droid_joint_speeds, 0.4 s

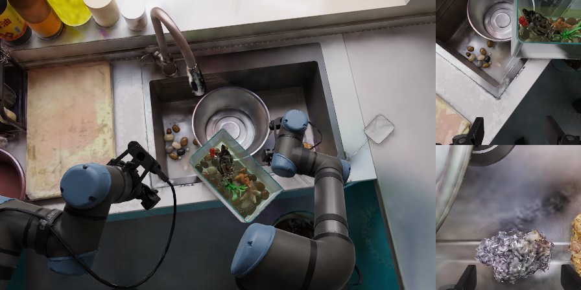R joints 85 -35 78 -123 -93 -26, 697 -247 -141, -15 -5 -99, 36 -93 -1, 88. L joints -93 -81 -106 -72 85 28, 461 125 293, 19 -12 -97, -53 -85 0, 68. Camera 362 -83 1216, 24 5 -97, 21 -98 0

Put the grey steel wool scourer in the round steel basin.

[0.00, 0.05, 0.01, -0.05, 0.01, -0.02, 0.00, 0.00, 0.00, 0.00, 0.00, 0.00, 0.00, 0.22]
